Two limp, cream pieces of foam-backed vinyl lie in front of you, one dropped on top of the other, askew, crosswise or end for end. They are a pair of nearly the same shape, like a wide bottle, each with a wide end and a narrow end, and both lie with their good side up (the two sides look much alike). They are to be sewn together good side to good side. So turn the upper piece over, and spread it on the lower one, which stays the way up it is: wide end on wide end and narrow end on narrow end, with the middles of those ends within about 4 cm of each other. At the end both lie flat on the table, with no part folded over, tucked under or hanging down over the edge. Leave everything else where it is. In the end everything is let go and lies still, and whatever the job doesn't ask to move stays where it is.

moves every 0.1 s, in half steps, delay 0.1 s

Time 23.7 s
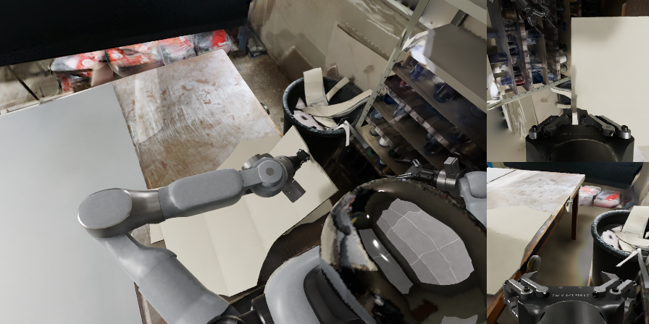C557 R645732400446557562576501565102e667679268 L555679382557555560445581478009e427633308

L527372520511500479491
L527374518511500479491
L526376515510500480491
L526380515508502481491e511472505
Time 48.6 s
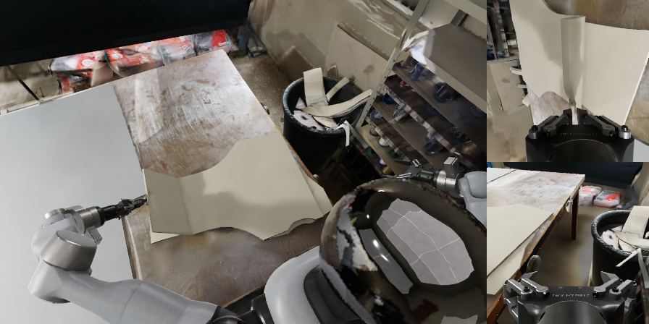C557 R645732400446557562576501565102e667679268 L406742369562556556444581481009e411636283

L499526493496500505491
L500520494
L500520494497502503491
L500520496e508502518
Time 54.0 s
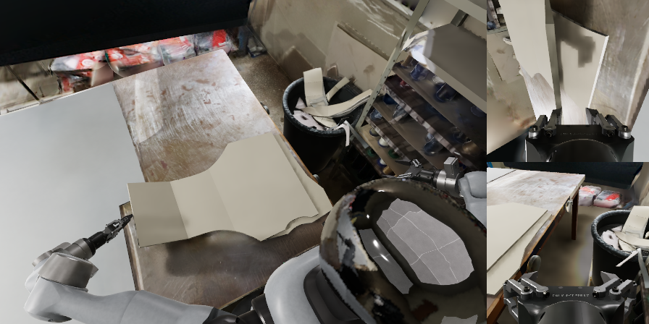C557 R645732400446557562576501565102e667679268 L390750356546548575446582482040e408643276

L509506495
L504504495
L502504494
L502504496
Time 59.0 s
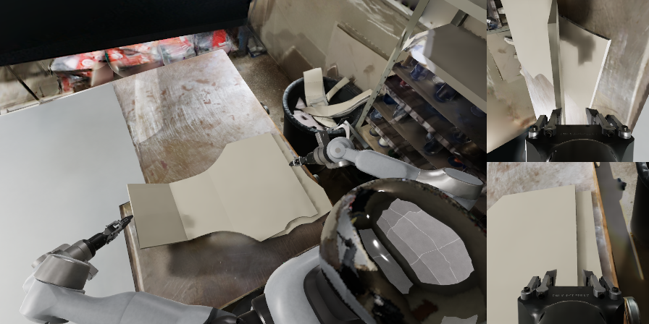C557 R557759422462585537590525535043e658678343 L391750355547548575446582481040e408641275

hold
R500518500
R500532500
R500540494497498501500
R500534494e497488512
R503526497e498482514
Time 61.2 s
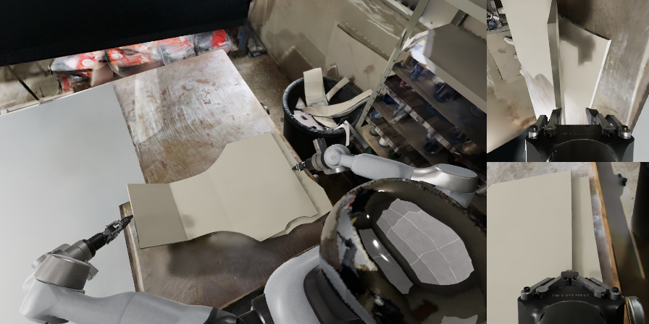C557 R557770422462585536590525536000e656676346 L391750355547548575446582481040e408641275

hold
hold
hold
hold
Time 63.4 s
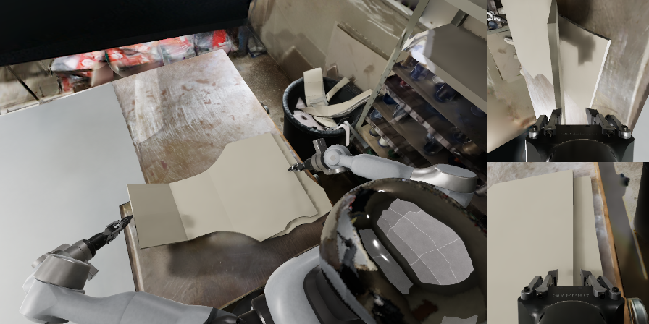C557 R557771422461585536589526536031e656677346 L391750355547548575446582481040e408641275

R504506500499500497474e500492506
R504500502501500498491
R506502502501500498491
R504502500500500500491
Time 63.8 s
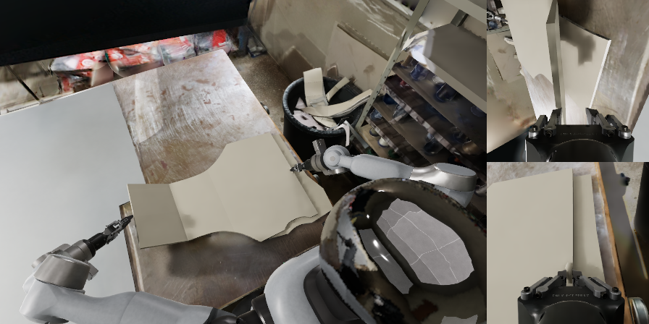C557 R556772422461585536589526536010e656676347 L391750355547548575446582481040e408641275

R504502500
R504502500
R504502500
R504502500
R504502500
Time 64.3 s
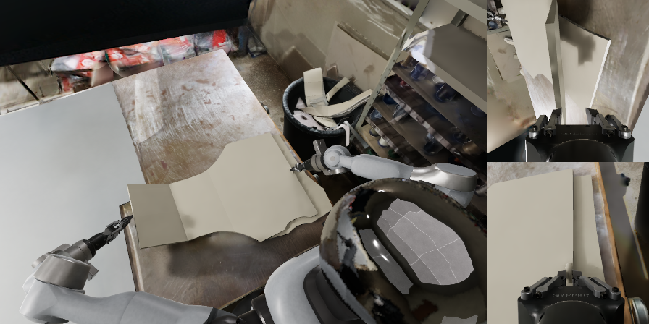C557 R556772422460584536589526536010e656676347 L391750355547548575446582481040e408641275

hold
hold
hold
R508494501499502497491 L498512506
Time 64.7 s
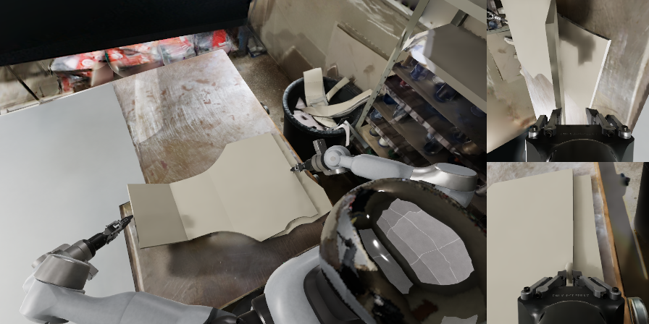C557 R557772422461585536589526536010e656675347 L391750355547548575446582481040e408643275

R514484503 L495526511
R524484505501504498491 L495544524
R527486509503506499491 L493552534
R515492506 L493532523
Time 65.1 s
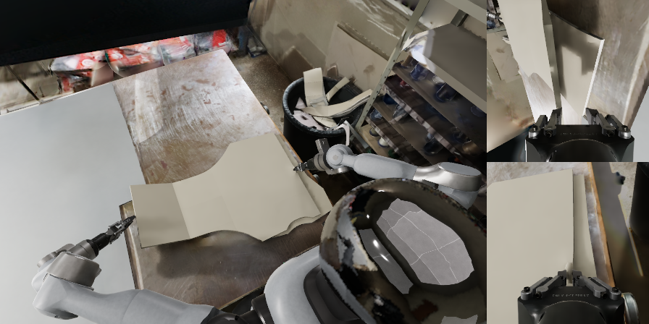C557 R561771422463585536591525534010e658674346 L391757357547547575447583481040e409649278

R513494505 L494526519
R513494505501502503491e507478503 L496530524
R517494507502504501491e507478503 L505534526
R508494506 L501520518
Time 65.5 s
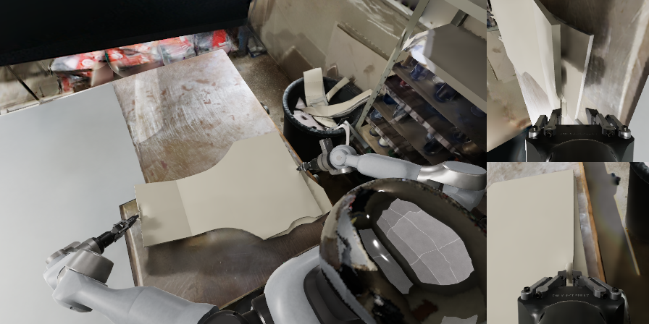C557 R564770423464585538591525532010e659671345 L391764362546547575447582481040e412657282

R510494508 L501514503
R511494511 L496506498
R516496513 L497502501
R514498512
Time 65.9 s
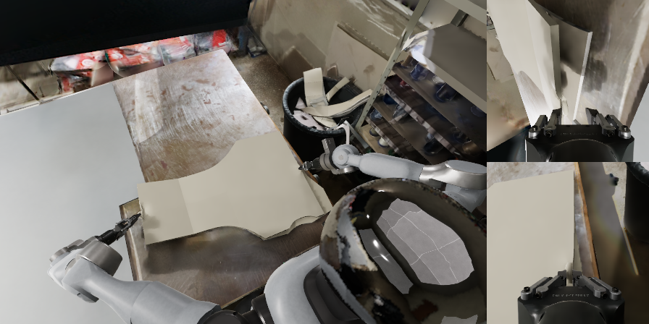C557 R567770423464585538592525532010e660669345 L391766363546548575446582480040e414659287

R505496509
R506496507
R508496507
R508498507e500486506
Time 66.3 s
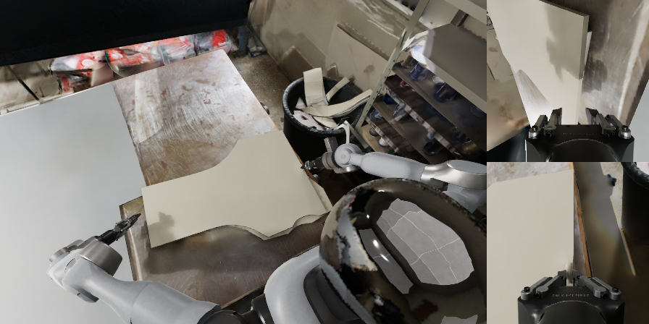C557 R570770425464585538592525532010e661668345 L391766363545549575446582480040e414659287

R508498507e499486508
R503496508
R497494507
R493494506
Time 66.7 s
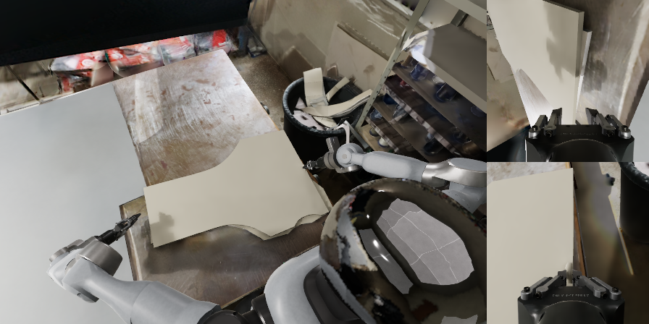C557 R572771425464585538592524532010e661666345 L391766363545549575446582480040e414659287

R492492503
R492492503
R492494503
R492494503
R492494503
R495496502
R496498500
R496498500
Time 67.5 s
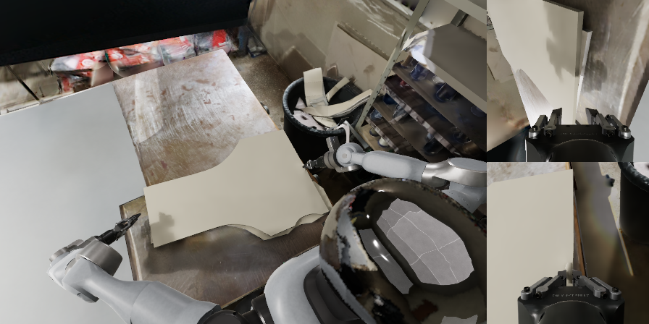C557 R571771426464585538592524532010e661666345 L391766363545549575446582480040e414659287

R496498500
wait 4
R501500498498500499532 L500500500500500500500
R501500498498500499532
R502502501500500500526
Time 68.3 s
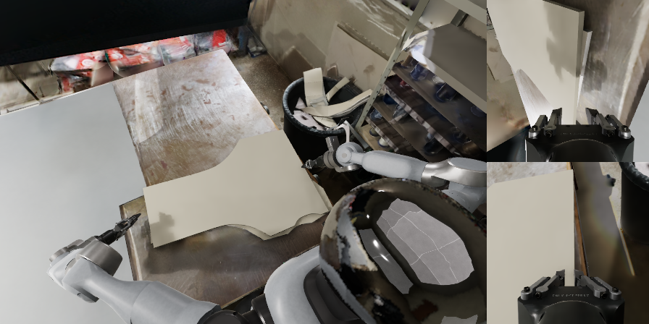C557 R571770426464585538592525532023e661666346 L391766363545549575446582480040e414659287

R503502499500500500508
R504502500
R504504500
R504504500
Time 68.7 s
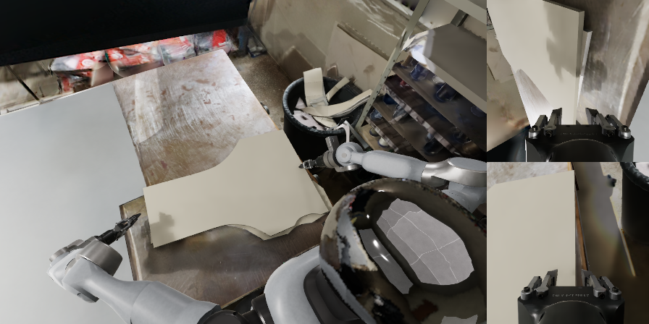C557 R570770426463585538591525532040e661666346 L391766363545549575446582480040e414659287

R503502499
R504466495 L497464486
R510430491 L496430472
R528402496 L494410456
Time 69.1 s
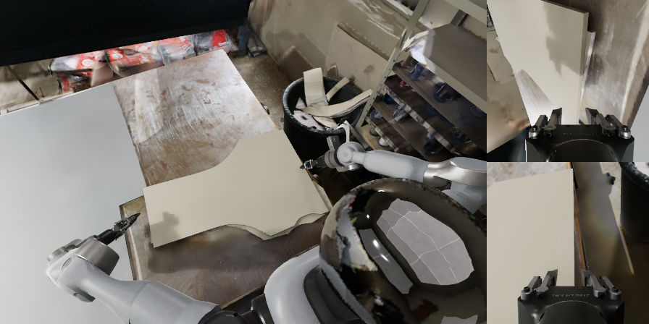C557 R572767424464586537592525531040e662664344 L390761362545549574445581481040e413654285

R545396495 L502412447e474396431
R533436498 L504448465e483440446
R507476503 L507480494
R493498495 L512500503
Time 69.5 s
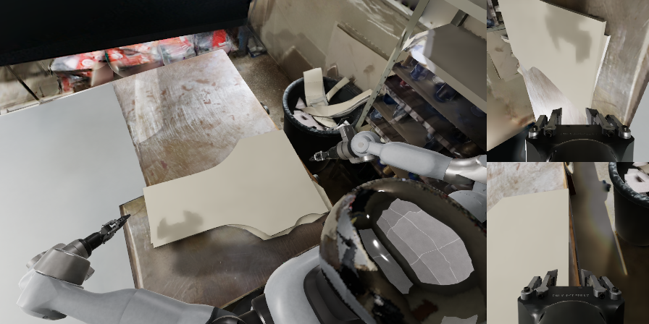C557 R579752424464585538592524531040e668654339 L389747354545549575445581480040e409638277

R497500497 L504500502
hold
hold
hold
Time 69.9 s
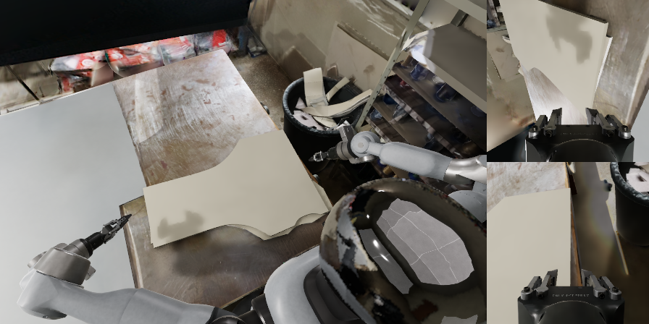C557 R578752424464585538592525532040e668654339 L390747354545549575445581480040e409637277

hold
hold
hold
hold
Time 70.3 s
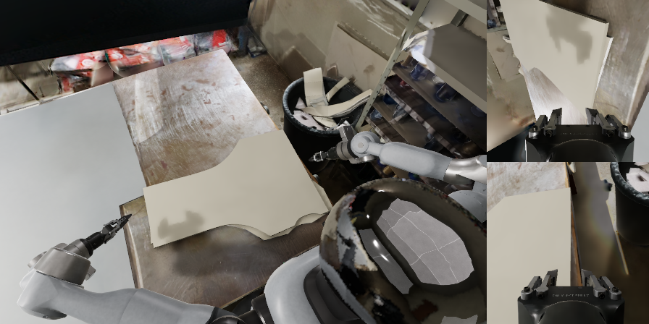C557 R578752424464585538592525532040e668654339 L390747354545549575446581480040e409638277

hold
hold
hold
hold
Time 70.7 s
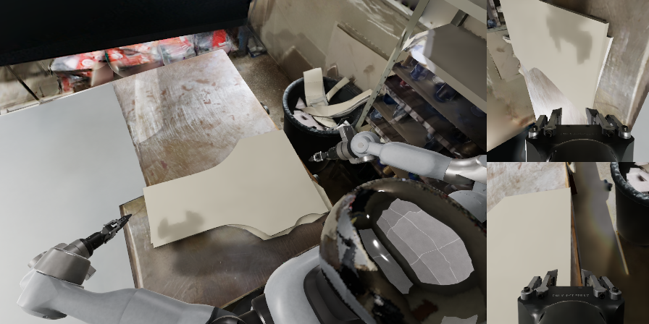C557 R578752424464585538592525532040e668654339 L390747354545549575446581480040e409638277

hold
hold
hold
hold
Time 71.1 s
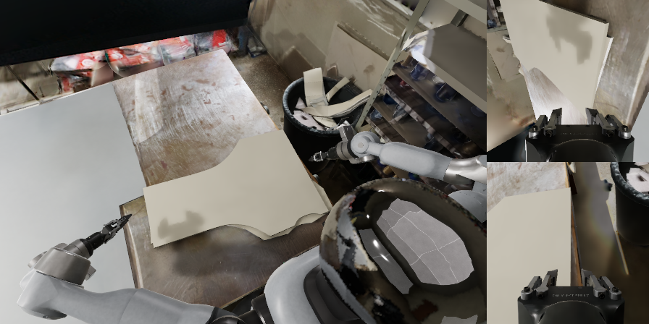C557 R578752424464585538592525532040e668654339 L390747354545549575446581480040e409638277

done
